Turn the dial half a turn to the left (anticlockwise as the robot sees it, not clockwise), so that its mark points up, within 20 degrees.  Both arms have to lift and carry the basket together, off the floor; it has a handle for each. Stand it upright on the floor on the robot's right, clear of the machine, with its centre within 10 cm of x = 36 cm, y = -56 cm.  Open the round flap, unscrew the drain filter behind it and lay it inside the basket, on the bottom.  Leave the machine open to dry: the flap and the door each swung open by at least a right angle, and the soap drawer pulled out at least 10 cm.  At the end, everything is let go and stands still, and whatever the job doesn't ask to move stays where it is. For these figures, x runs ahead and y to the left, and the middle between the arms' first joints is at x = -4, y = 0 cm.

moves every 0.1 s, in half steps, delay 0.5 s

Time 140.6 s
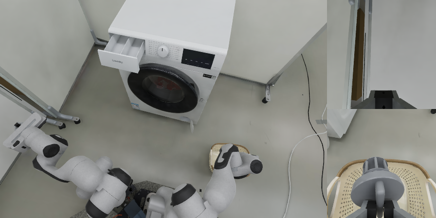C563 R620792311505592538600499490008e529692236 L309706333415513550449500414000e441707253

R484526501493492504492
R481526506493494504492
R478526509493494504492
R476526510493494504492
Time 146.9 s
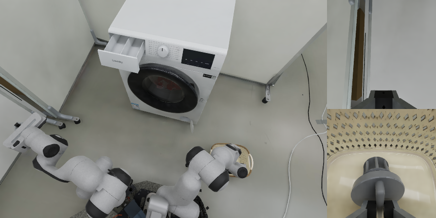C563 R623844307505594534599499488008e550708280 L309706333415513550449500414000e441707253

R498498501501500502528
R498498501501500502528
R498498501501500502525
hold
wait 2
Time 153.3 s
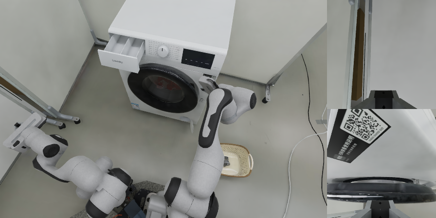C563 R551696383444556561560578483000e526692248 L309706333415513550449500414000e441707253

hold
R488508514499500498500
R474516531499500496500
R462522546498502494500
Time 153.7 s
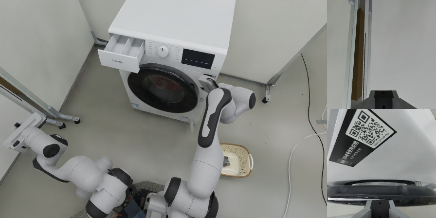C563 R551696385444555562559579483000e526692249 L309706333415513550449500414000e441707253

R455528555498502494500
R460530546498502494500
R467528534498500494500
R473526519
R476526510
R476528504
R473530500
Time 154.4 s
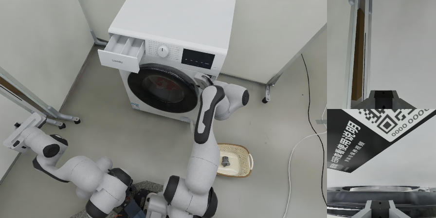C563 R546698391445556562560578482000e526692251 L309706333415513550449500414000e441707253

R477524486
R481518473
R483510455499498496500
R483506440
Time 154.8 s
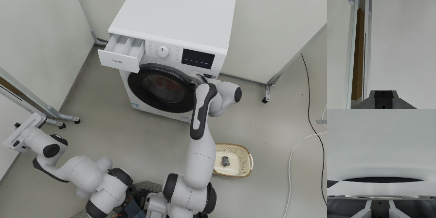C563 R541702395446557562561578482000e525692254 L309706333415513550449500414000e441707253

R477504423499494496500
R471504409499492496500
R461506393498490494500
R454510383498490494500
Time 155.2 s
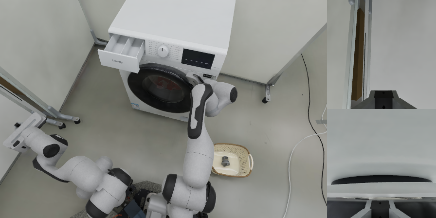C563 R538705396446557562561577482000e525692253 L309706333415513550449500414000e441707253

R457512394498490494500
R452512391498490494500
R448514391498490494500
R445516389498488492500
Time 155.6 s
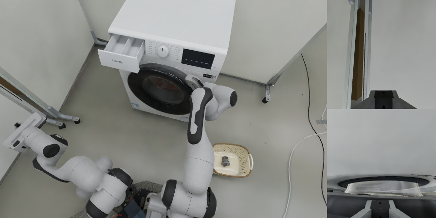C563 R536704390444556561560578483000e524692247 L309706333415513550449500414000e441707253

R439516387498488492500
R434516387498488492500
R432516385496488495500
R447518408496492495500
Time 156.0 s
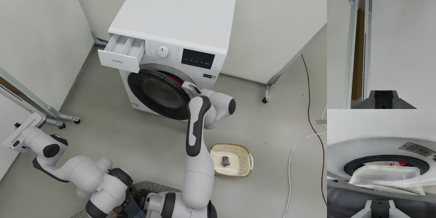C563 R530703379442556560560579485000e523692236 L309706333415513550449500414000e441707253

R445518408496492495500
R441520410496490493500
R433520404496490493500
R444520417496490493500
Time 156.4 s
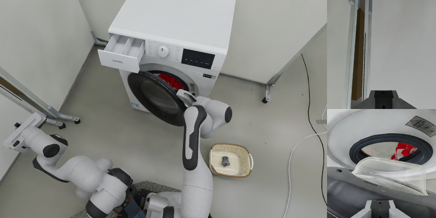C563 R523703367440555558561578488000e522693224 L309706333415513550449500414000e441707253

R438520417496490493500
R433520416496490493500
R426520413496490493500
R440520425496490493500
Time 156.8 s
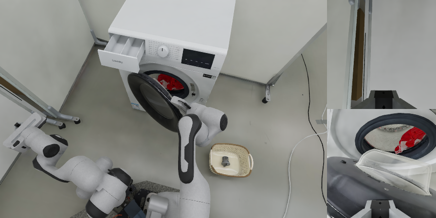C563 R515703358438555556561579491000e520696215 L309706333415513550449500414000e441707253

R436520424496490495500
R432520425496490495500
R422520422496490495500
R435518435496490495500
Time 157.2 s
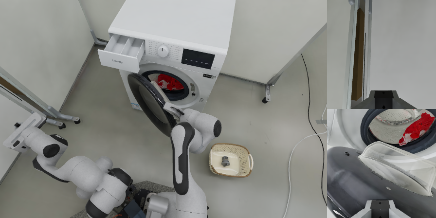C563 R506703350437555554562578493000e519699207 L309706333415513550449500414000e441707253

R429518437497490497500
R425518438497490499500
R417518437497490499500
R432518446497492499500
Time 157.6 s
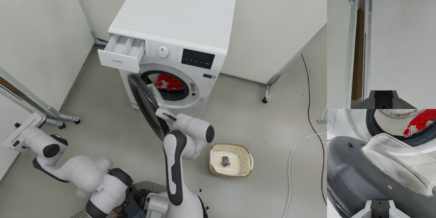C563 R497703342435556552563578495000e519703200 L309706333415513550449500414000e441707253

R427518450499492498500
R424518453499492498500
R414518454499492498500
R431518461499494498500
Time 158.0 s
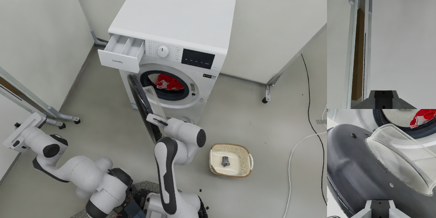C563 R486703336434557549564577497000e518706195 L309706333415513550449500414000e441707253

R428516464499494498500
R424516468501494497500
R412516469501494497500
R429516475
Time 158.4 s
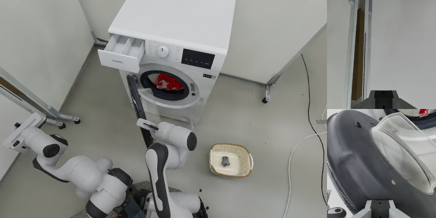C563 R475703330432557545564577499000e518708192 L309706333415513550449500414000e441707253

R425514476499494498500
R420512481499494498500
R411510485500492500500
R425510490499494498500
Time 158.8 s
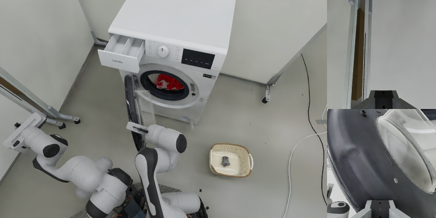C563 R464703326430557543564577501000e518709191 L309706333415513550449500414000e441707253

R419508497499492498500
R415506502499492498500
R407506505499490498500
R396506508499490498500
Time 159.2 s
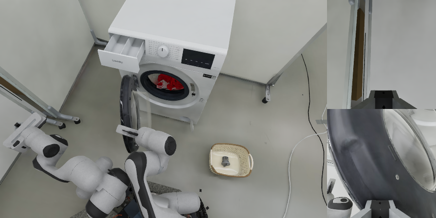C563 R453704323429557541564577502000e518709191 L309706333415513550449500414000e441707253

R392506510499490498500
R395504513499490498500
R394504517499492498500
R395504521500492500500
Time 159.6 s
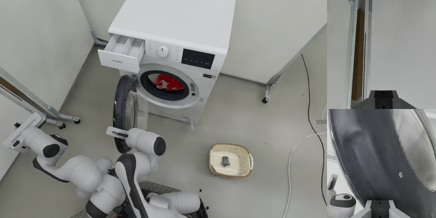C563 R442705322428557539564577504000e517707194 L309706333415513550449500414000e441707253

R414504521500494500500
R416504525
R421502528
R435502525
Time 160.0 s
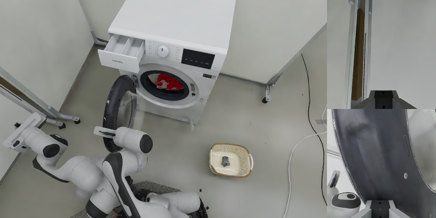C563 R428705322427558537564577507000e514703200 L309706333415513550449500414000e441707253

R439502526
R448502527
R454504525501498496500
R461504523502498493500
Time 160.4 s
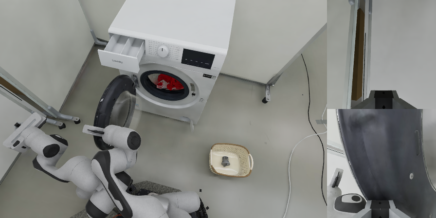C563 R415705324425557535563577508000e512699207 L309706333415513550449500414000e441707253

R467504521502498493500
R473504519502500493500
R475504519504500492500
R478506517504500492500
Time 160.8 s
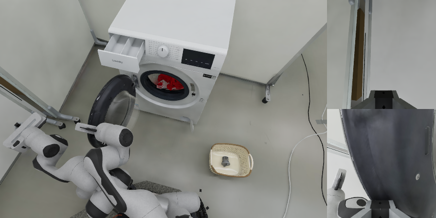C563 R406705327424556534561578508000e509697213 L309706333415513550449500414000e441707253

R478506517504500492500
R480506517504500492500
R486506515504502492500
R489506512504502492500
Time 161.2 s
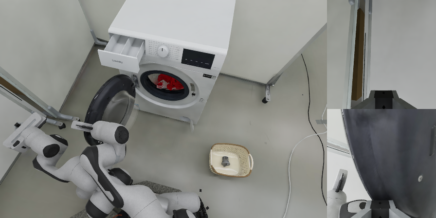C563 R402705328424556532561579508000e507696218 L309706333415513550449500414000e441707253

R495506510504500492500
R497506509504500492500
R499508509504500492500
R499508509504500492500
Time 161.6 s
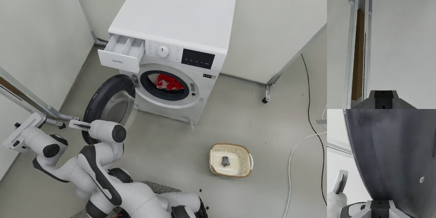C563 R399705330424556532561579508000e506695220 L309706333415513550449500414000e441707253

R500508506502500493500
R500506506
R501504504
hold
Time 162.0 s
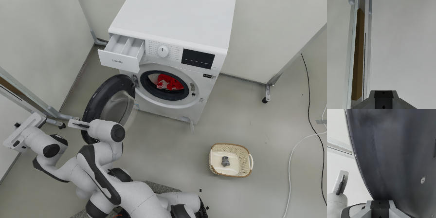C563 R398704330424556533561578508000e506695221 L309706333415513550449500414000e441707253

hold
hold
hold
hold
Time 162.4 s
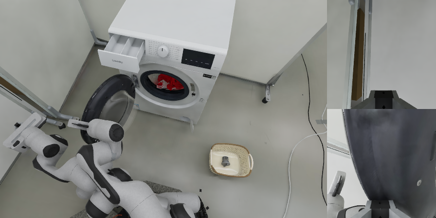C563 R398705331426558534564577509000e505695222 L309706333415513550449500414000e441707253

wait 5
R513496487
R527490479
R544482473
R559476466
R574470462
R585468458
R572476462
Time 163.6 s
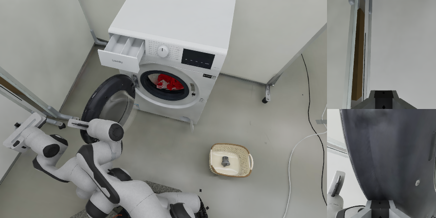C563 R398705331426558533564576509000e505695222 L309706333415513550449500414000e441707253

R572476462
R566480464
R562482465
R547490470
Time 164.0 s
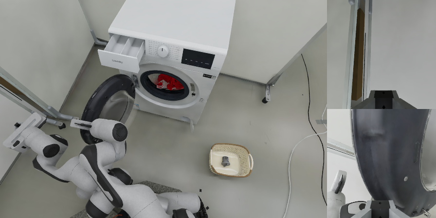C563 R405701329427559533565575509000e507696217 L309706333415513550449500414000e441707253

R542492474502498506500
R536494476502496506500
R534494476501496504500
R532494477501496504500
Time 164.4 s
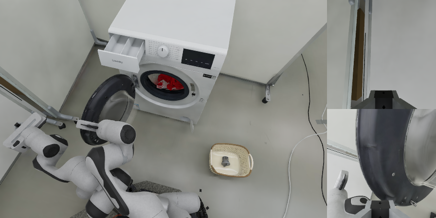C563 R414696326427560534566575508000e510698211 L309706333415513550449500414000e441707253

R529496480501496504500
R527498481503496503500
R527498481503496503500
R525498481503494503500
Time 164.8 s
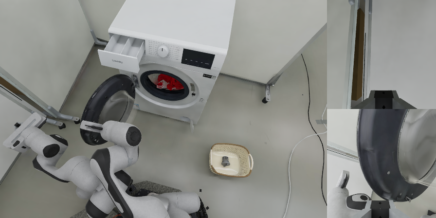C563 R420693324427560535565575507000e511700207 L309706333415513550449500414000e441707253

R524500482503494503500
R518502484503494503500
R515504487503494503500
R511506488503494503500
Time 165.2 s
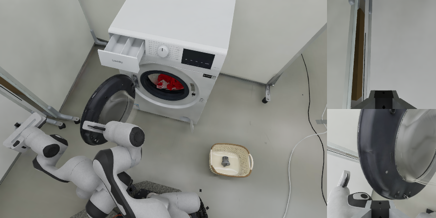C563 R423692323427559535565576507000e512700205 L309706333415513550449500414000e441707253

R509508489503494503500
R509508489503494503500
R508506487503494503500
R507504489
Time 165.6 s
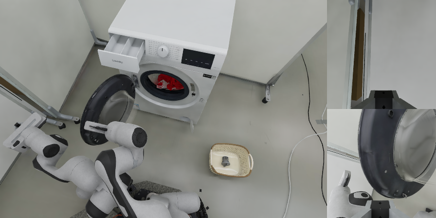C563 R425691322427559535565576507000e513701204 L309706333415513550449500414000e441707253

R506502492
R501500496
hold
hold
R497498503
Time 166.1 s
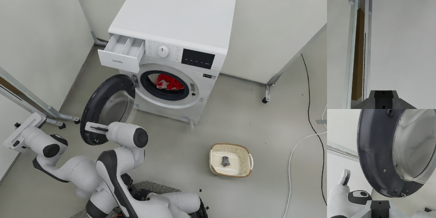C563 R426691321427559534565576508000e514701204 L309706333415513550449500414000e441707253

R497498503
R497498505
R497498505
R497498505
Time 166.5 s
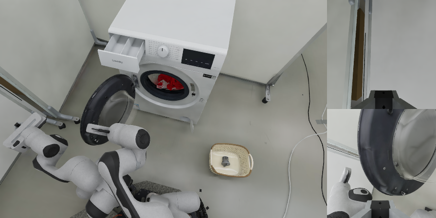C563 R427692320426558533564576509000e515702203 L309706333415513550449500414000e441707253

R497498505
R497500503
hold
hold
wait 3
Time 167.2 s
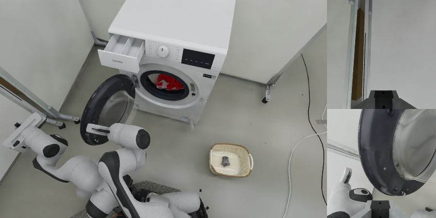C563 R427691320425558533563577509000e515702202 L309706333415513550449500414000e441707253

hold
hold
hold
hold
hold
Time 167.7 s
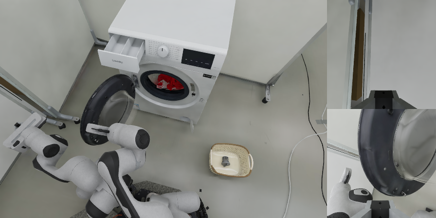C563 R426692320425558533564577510000e515701203 L309706333415513550449500414000e441707253

done
